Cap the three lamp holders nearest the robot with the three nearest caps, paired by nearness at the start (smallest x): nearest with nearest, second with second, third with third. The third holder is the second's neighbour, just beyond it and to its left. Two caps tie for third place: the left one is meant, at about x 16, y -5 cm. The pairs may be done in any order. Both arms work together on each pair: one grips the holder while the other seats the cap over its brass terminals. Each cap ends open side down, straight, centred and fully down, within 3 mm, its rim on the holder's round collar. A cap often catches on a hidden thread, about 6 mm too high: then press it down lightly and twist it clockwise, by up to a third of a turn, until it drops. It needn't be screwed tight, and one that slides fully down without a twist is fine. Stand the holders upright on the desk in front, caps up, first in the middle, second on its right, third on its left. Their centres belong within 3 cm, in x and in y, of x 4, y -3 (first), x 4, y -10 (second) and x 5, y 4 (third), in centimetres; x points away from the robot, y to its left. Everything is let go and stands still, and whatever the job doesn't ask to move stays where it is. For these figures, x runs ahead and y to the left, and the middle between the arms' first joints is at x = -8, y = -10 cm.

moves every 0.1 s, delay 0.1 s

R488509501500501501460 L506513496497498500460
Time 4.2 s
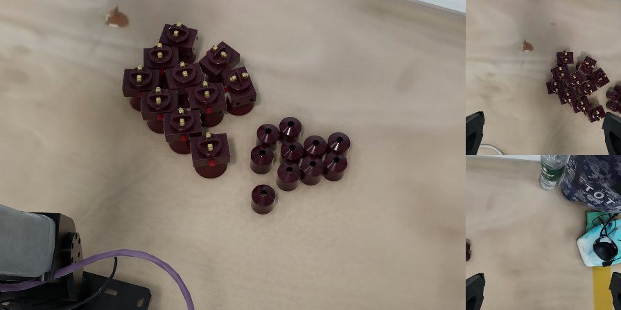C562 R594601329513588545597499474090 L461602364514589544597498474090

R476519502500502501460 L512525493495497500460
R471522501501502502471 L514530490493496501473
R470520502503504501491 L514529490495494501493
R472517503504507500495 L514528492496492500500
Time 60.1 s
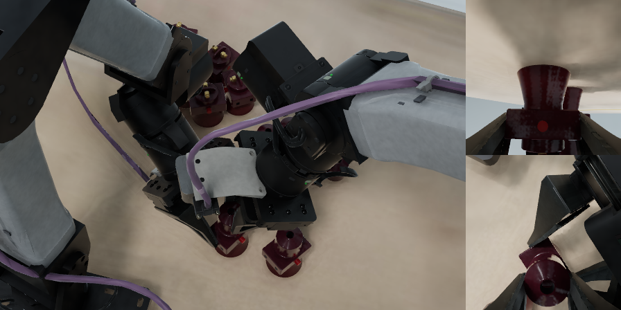C562 R502659314455589491480500598029 L501669314552568448571501571047

R500512501498522498490 L495510503503501505490
R500512501499526498490 L495510503503501505490
R500512501498528498490 L495510503503501505490
R500512502498529498490 L495510503503501505490
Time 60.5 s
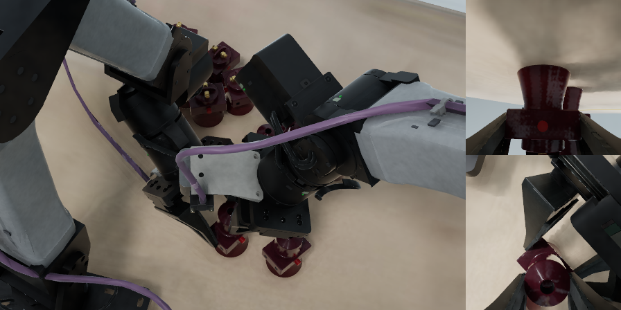C562 R502659314454589500499499600029 L501669314552568448571500571047

R500512502497530498490 L495510503503501505490
R500512502497530498490 L495510503503501505490
R500512502497531498490 L495510503503501505490
R501512502498531498490 L495510503503501505490
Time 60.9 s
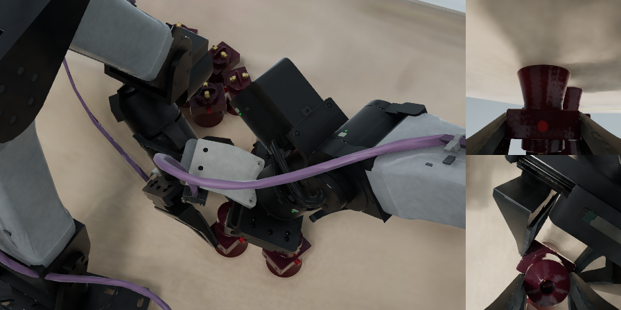C562 R501659314456589514529499596029 L501669313552568448571500571047

R501512502498531499490 L495510503503501505490
R501512502498531499490 L495510503503501505490
R501513502497532499490 L495510503503501505490
R502513502498531499490 L495510503503501505490
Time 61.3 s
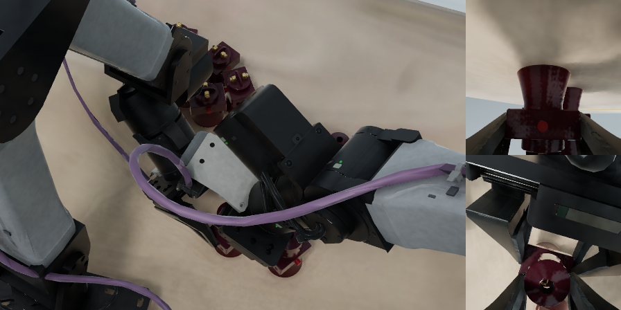C562 R501659314463589525555499584029 L501669313552568448571500571047

R502512502498531499490 L495510503503501505490
R502512503498531500490 L495510503503501505490
R502511503498531499490 L495510503503501505490
R502510503498531499490 L495510503503501505490
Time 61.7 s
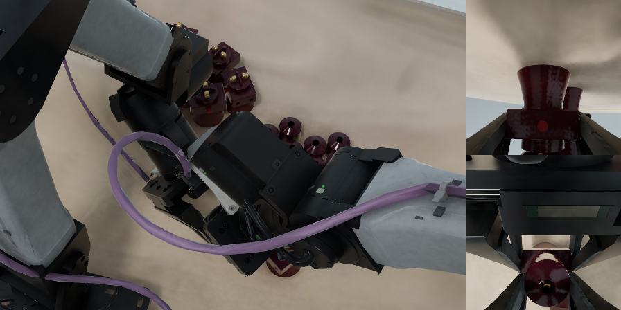C562 R501660313470589534574499568029 L501669313552568448571500571047

R502509503498531499490 L495510503503501505490
R502509503498531499490 L495510503503501505490
R502508503498531499490 L495510503503501505490
R502507503498532499490 L495510503503501505490
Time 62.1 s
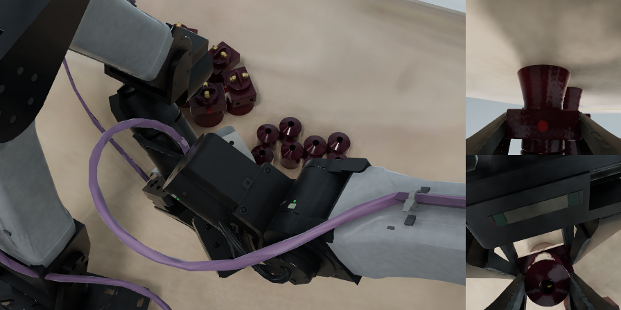C562 R501660314480589541590500545029 L501669313552568448571500571047

R502507502499532499490 L495510503503501505490
R502507502499531499490 L495510503503501505490
R502507502499531499490 L495510503503501505490
R502507502499531499490 L495510503503501505490
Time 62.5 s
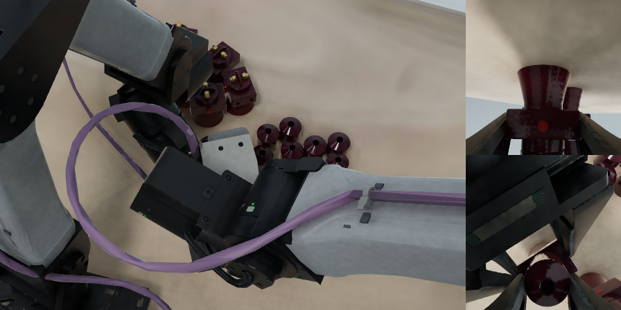C562 R501660314493589544598499518029 L501669313552568448571500571047

R502507502499531499490 L495510503503501505490
R502507502500531499490 L495510503503501505490
R502507502500523499490 L495510504503500505490
R503507502500515499490 L495510504503500505490
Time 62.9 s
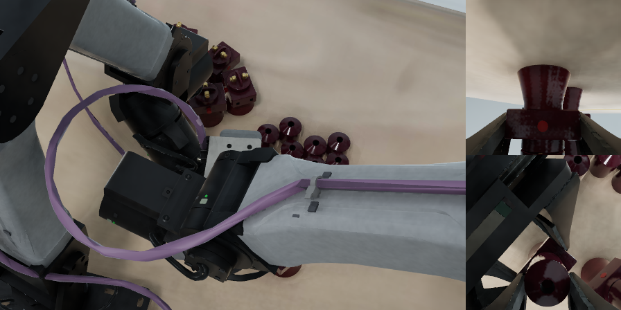C562 R501660314505590544599499490029 L501669313552568448571500571047

R503507502500508499490 L495510504503500505490
R502507502500505498490 L495510503503501505490
R501507502500503498490 L495510503503501504490
R501507502500502498490 L495510503503501504490
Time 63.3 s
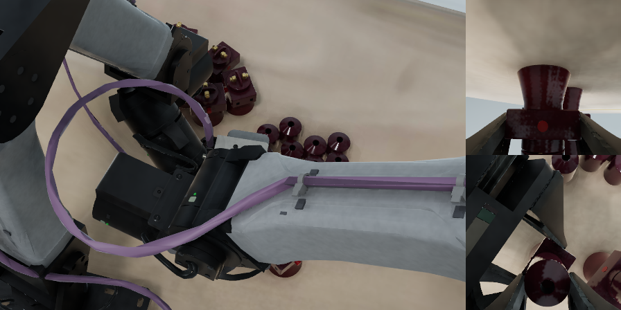C562 R501660314507590544598501481029 L501669313552568448571500571047

R501507502 L495510503503501505490
R501507502500501497490 L495510503503501505490
R502507502500501497490 L495510503503501505490
R502507502500501497490 L495510504503501504490
R502507502500501497490 L495510503503501505490
R502507502500501497490 L495510503503501505490
R502507502500501497490 L495510503503501505490
R501503501500501498517 L495510503503501505490
R500500501500500500517 L495510503503501505490
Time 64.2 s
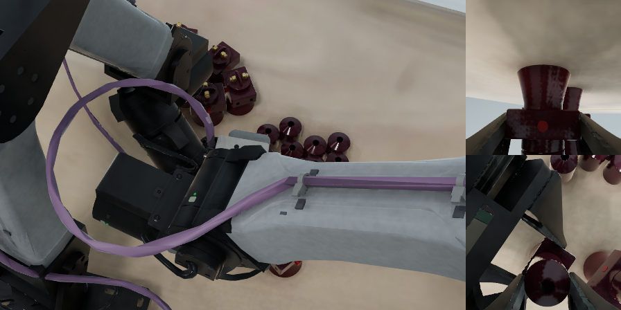C562 R501660314507590544598502480029 L501669313552568448571500571047

R500494501501500502515 L498505502501500502490
R495487501502500507500 L501500500500500500490
R497474499504499512500 L501499500501500500528
R499462498506499515500 L501497500502500499528
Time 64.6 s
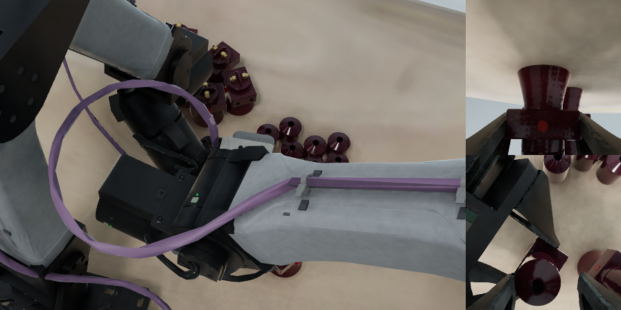C562 R502659313507590544598502480044 L501669314551568448571500570048

R507466500506502511500 L496493505505495498525
R514478502503506505500 L492486509508491495500
R523494506500509499500 L488478515513487493500
R530500511499511496500 L487474519517486491500
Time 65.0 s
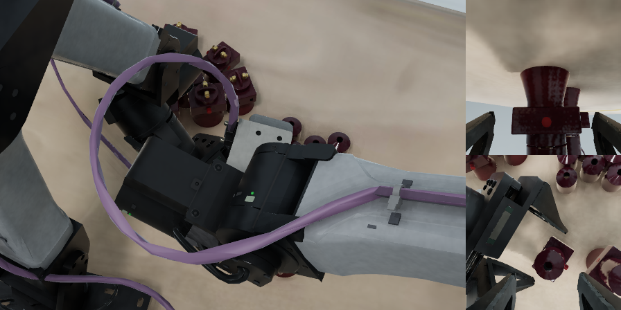C562 R502649313495588548596517479044 L499668315555571455568495574073

R529502519499512496500 L488468514514497498500
R524502524500512497500 L490465508510507505500
R516506526500511497500 L489462510507515510471
R509510527500510497500 L486460514507518512471
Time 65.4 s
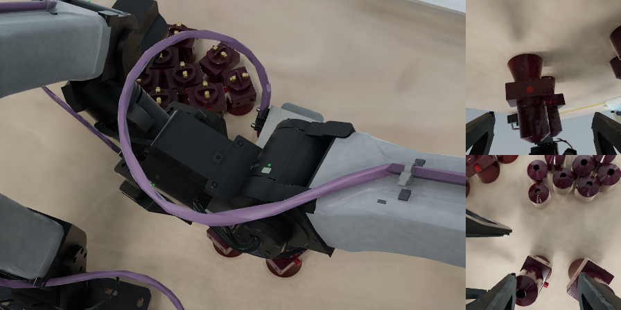C562 R509651318504588546594513468044 L495659322558576470563481575067

R502507521500507498500 L487471507504515510484
R498504524501508499500 L483480509503516511500
R496503527502509500500 L480485513504517512500
R497502524502508500500 L485486514504514508500
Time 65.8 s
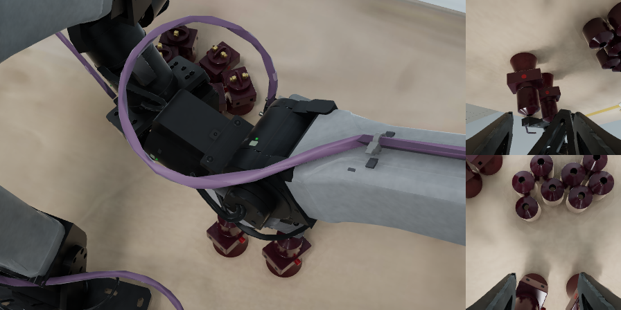C562 R511655323510589544591509460044 L492650329545584469575484564045

R499505524501508499500 L485489522507515508500
R500505525502509499500 L482493526508516509500
R500503523502508499500 L485495523506513507500
R502505522501509498500 L484496528509515507500
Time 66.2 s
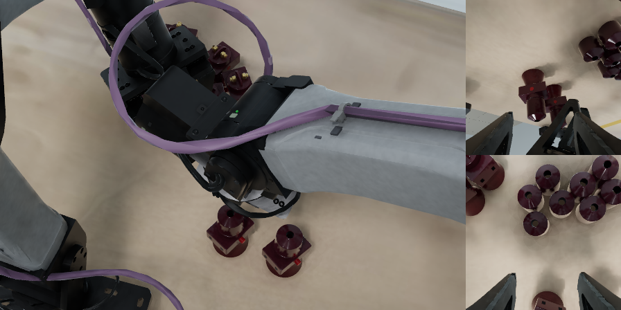C562 R509657329513589543588510453044 L488648337532589469585487551045

R502505522501509498500 L483496530510517507500
R502503520501508498500 L487496526508514506500
R504506518501509497500 L486496530510515506500
R504507517501509497500 L484497533511516506500
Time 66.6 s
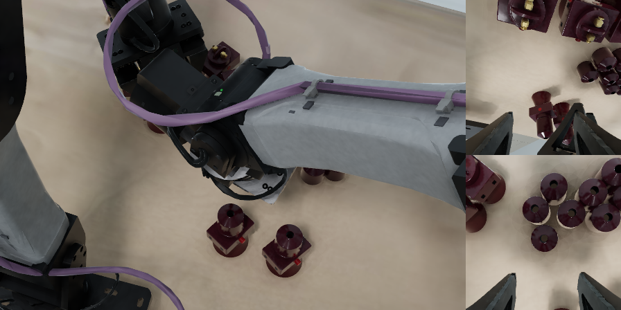C562 R508660334516590541584510447044 L485648346522594473592489538045

R504505516501508497500 L487496528509513505500
R506506515501509497500 L486497532511515505500
R507506514500510496500 L486497534512516505500
R507505512500509496500 L489497531511514504500
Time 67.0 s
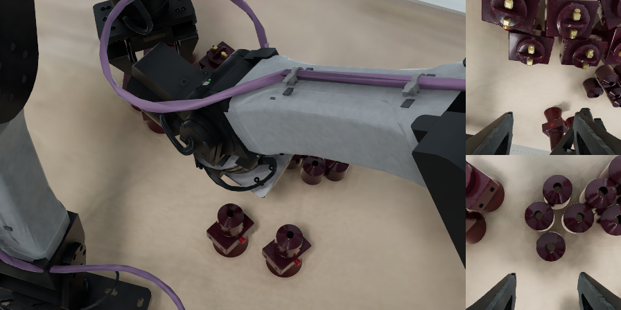C562 R508663337518590539580509441044 L481648354514597479596492525045

R508506511501506496500 L489498532512514503500
R509506508501504496500 L490499529513515503500
R509505508501503496500 L491499529513514502500
R509507508501502496500 L493501528513514502500
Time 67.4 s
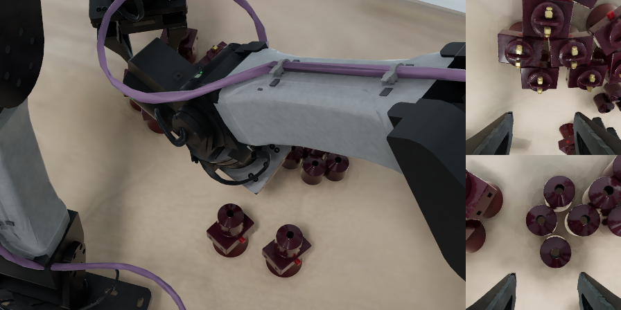C562 R507664338520590538578509438044 L477649361508599486599494512045

R508506508501502496500 L495502526513513501500
R508505508502502496500 L496502523512512501500
R508506507501502496500 L497503519511511501500
R508505507501502496500 L497502514508508500500
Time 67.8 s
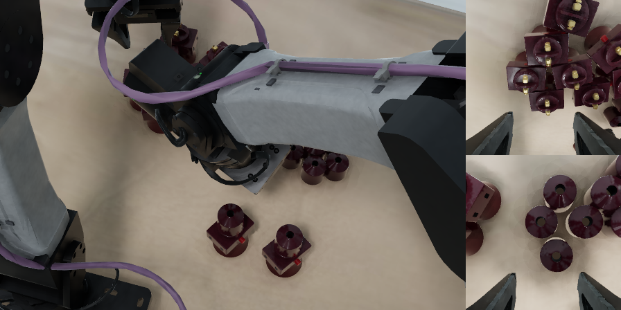C562 R507666339521590538577509437044 L475650367505600495600495500045

R508504506501501496500 L498503512509509500500
R508502506501501496500 L498503511511510500500
R509502506501501496500 L499504510513512500500
R509502505501501496500 L500498511513510499500
